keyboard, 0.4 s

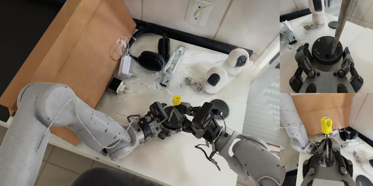R 112 688 249, -77 9 63, 63 0 78, 5. L 127 875 275, 85 25 46, 47 0 -88, 103. Camera 904, 0 92 40, 100 0 0

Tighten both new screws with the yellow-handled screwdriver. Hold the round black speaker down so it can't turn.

R> f3 w1 e1 x5 L> x41
